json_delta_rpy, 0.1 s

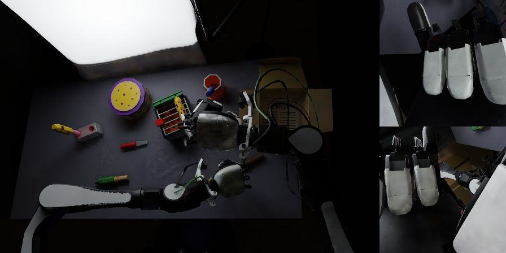R 472 -170 293, 18 42 -89, 9 -91 -41, 89, tips 35 131 69, 39 14 77, 22 73 5, 37 71 -9, 48 71 -25. L 323 -207 53, -31 -7 -95, 22 -97 0, 26, tips 44 -97 70, 44 -44 72, 22 -72 11, 34 -72 -3, 47 -70 -18. Camera 312 -245 867, 22 19 -96, 0 -98 -20

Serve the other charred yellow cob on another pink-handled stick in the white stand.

{"right": {"grip": 1.00}, "left": {"position": {"x": -1.2, "y": -2.7, "z": -0.8}, "rotation": {"roll": 0.3, "pitch": 0.2, "yaw": 0.4}, "grip": 0.35}}
